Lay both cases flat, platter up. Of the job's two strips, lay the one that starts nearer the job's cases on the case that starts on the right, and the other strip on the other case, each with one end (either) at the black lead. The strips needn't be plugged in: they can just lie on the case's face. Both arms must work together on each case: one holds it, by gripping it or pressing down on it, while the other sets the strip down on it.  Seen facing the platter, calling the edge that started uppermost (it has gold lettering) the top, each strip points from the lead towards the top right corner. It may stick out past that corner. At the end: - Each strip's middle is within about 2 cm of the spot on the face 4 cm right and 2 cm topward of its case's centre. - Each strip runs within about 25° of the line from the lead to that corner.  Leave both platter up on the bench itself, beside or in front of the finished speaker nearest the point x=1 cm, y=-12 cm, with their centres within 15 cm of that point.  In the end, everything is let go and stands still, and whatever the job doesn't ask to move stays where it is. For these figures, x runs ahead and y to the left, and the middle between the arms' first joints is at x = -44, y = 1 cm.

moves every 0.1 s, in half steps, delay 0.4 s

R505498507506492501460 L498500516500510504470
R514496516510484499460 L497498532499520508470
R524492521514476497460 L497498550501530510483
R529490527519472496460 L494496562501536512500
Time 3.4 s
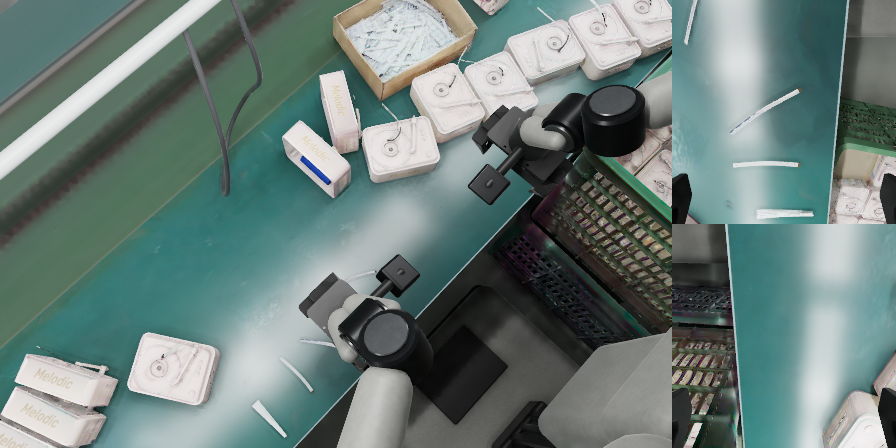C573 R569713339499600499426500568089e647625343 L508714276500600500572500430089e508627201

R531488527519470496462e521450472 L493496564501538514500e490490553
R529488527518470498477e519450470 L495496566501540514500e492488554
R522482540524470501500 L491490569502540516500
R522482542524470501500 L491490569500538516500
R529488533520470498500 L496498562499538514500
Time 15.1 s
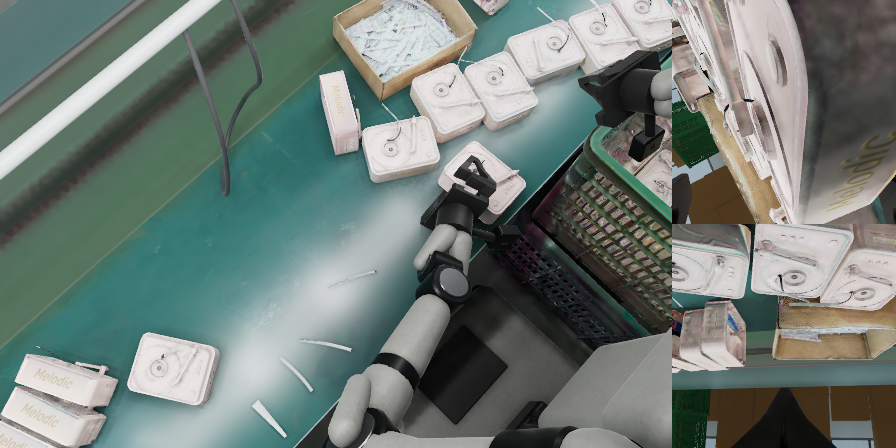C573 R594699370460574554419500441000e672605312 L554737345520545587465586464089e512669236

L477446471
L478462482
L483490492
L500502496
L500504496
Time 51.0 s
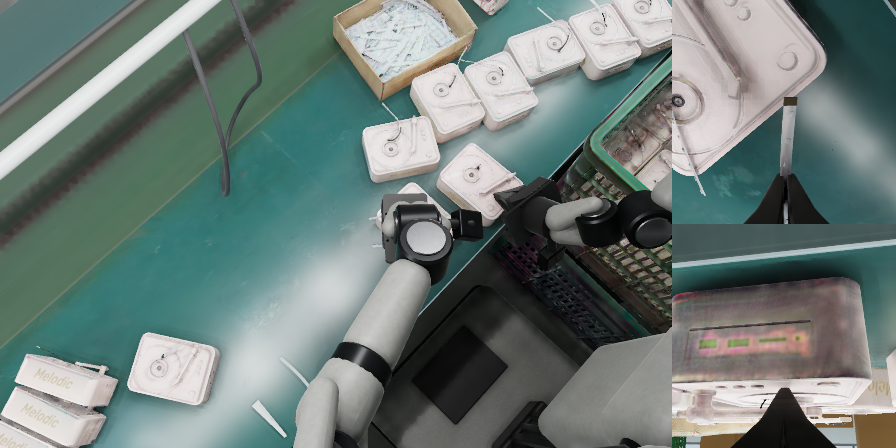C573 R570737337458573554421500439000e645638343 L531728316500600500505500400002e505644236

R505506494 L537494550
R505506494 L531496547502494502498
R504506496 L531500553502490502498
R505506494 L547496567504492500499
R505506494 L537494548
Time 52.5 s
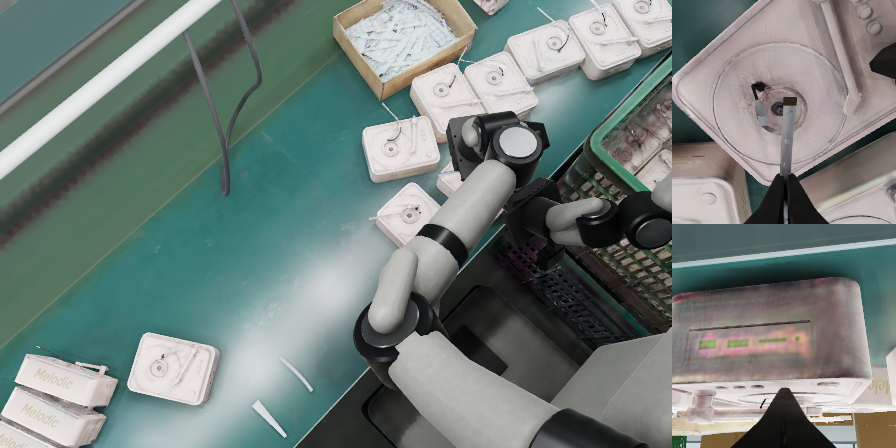C573 R570737337458573554421499439000e645639343 L555732345501600499519499402002e522656268

R505506494 L497512508
R505506494 L497510506
R505506494 L499510506
R505506494 L499510506
R505506494 L497510506
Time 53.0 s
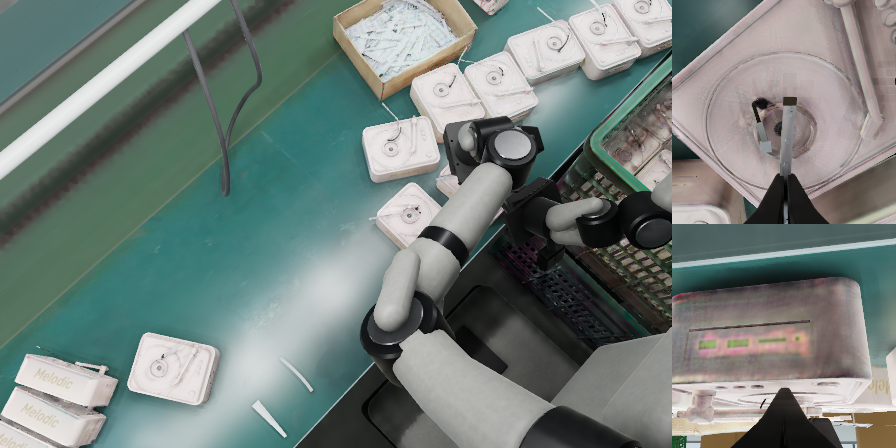C573 R570737337458573554421499439000e645639343 L555736346501600499519499402002e523659268

R504506496 L497506506
R505506494 L497502506
R505506494 L497502506
R505506494 L495502506
R505506494 L497502506
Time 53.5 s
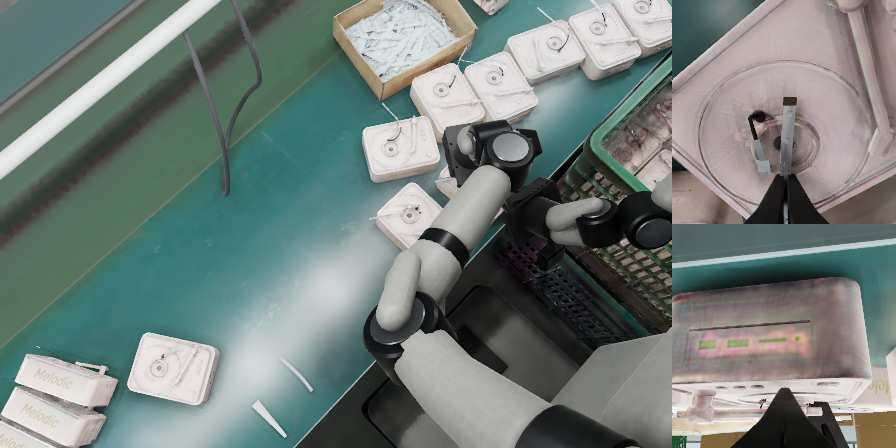C573 R570737337458573554421499439000e645639343 L556738346501600499519499402002e524660269

R505506494 L495502506
R505506494 L496502504
R505506494 L496502502
R505506494
R505506494
R505506494
R505506494
R505506494
R505506494
R505506494
R505506494
R505506494
R505506494 L498498502502498502523
R505506494 L498494502502498502523
R505506494 L498472500500498500517
R505506494 L500448500
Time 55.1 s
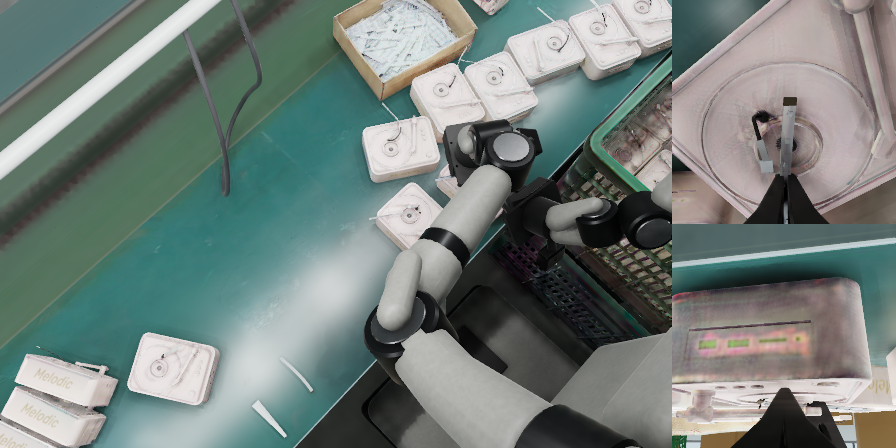C573 R570737337458573554421499439000e645639343 L556738347501600500518499402002e524660269

R502484498 L496418502500498500540
R498464504 L496400502500498500540
R503434492500500500540 L494394499500500500540
R509410493504500502540 L494394497500500500533
R520400480504502502540 L492396495500498502521e486418499
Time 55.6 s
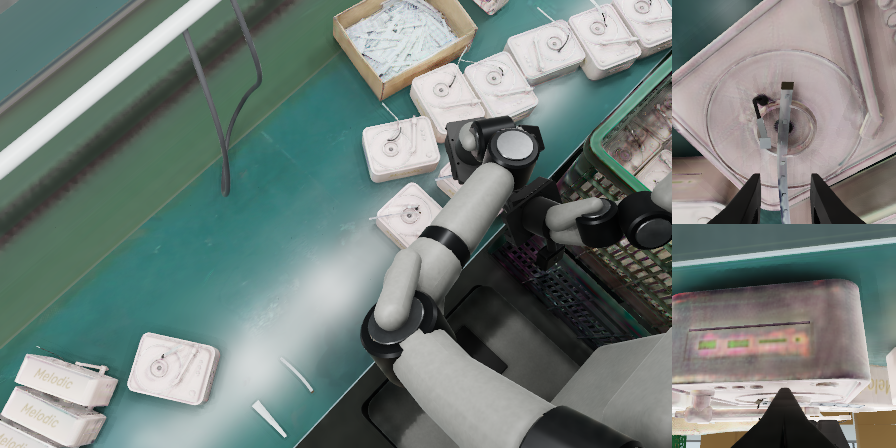C573 R570737337458573554421500439000e646636342 L555731347500600500519500402037e522656268

R524398480506504503540 L492398495500498502508e490412499
R511432495506502503540 L494432499
R499468514506502503534 L496472500
R494488517506502503517 L501500490
R493488511504502502506 L503500492
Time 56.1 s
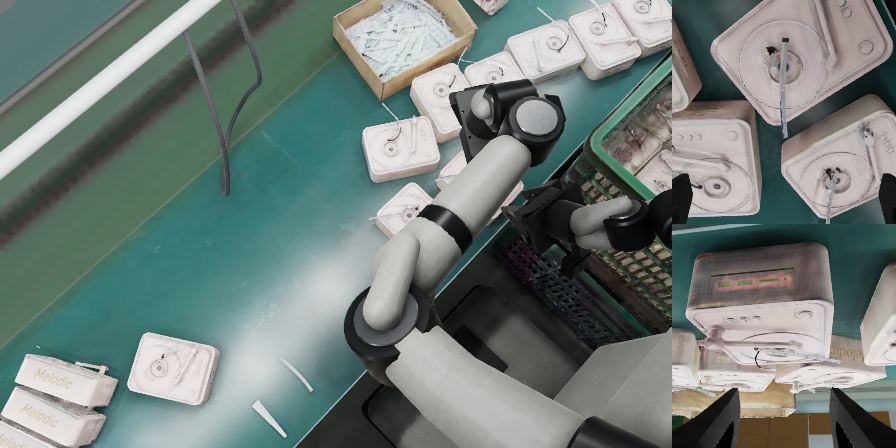C573 R575720328458576550422499437056e652626338 L554706346500600500519500402089e519643268

R493488511 L505498494
R493488511 L505496494
R495492510 L504496496
R497494506
R498496504
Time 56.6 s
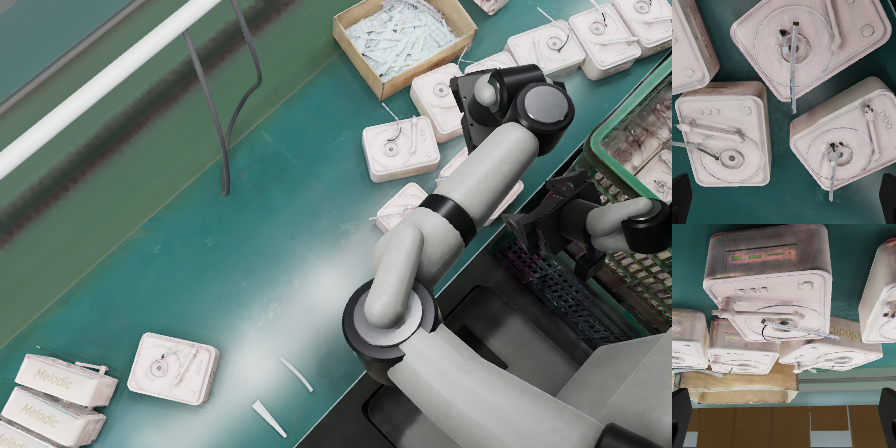C573 R576717328459575551422499438089e656621335 L553703347499600501519502402089e518637268

hold
hold
hold
hold
hold
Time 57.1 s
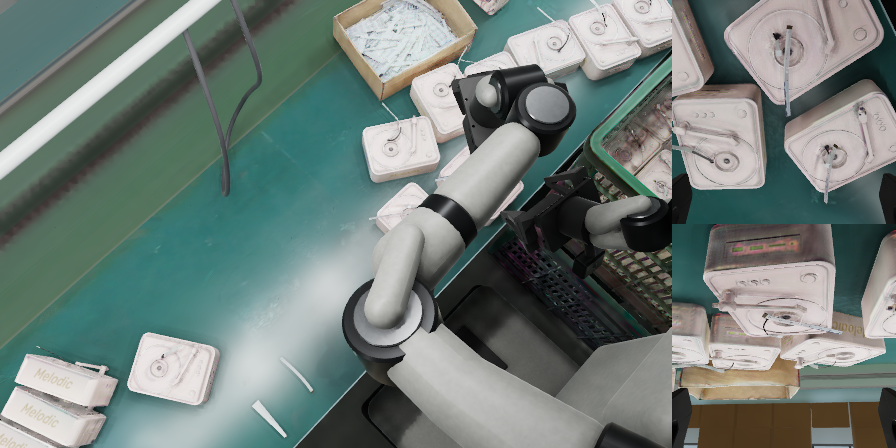C573 R575717329459575552421500438089e656621335 L554703346500600501519501402089e518637268

hold
hold
hold
hold
hold
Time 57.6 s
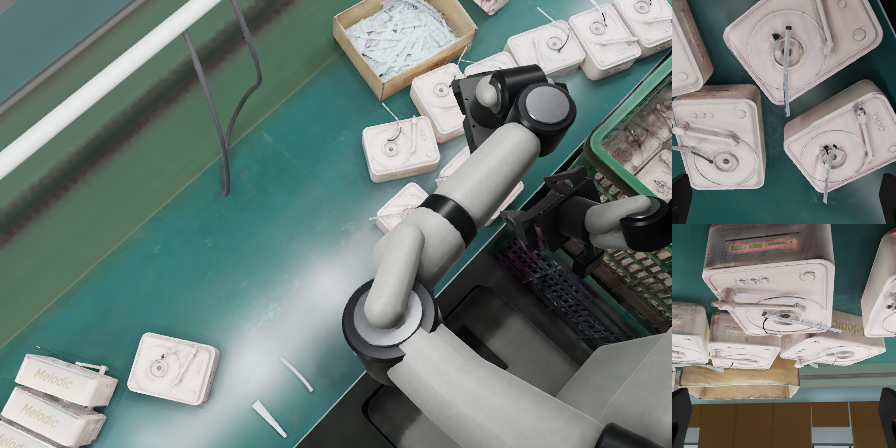C573 R575716329459575552421500438089e656621335 L554703346500600501520501402089e518637268

hold
hold
hold
hold
hold
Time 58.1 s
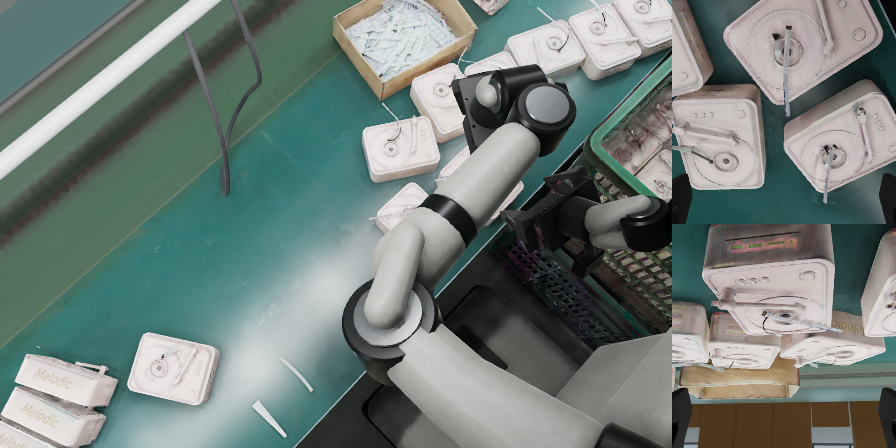C573 R575716329459574552421500438089e656621335 L554703346500600501520501402089e518637268

done
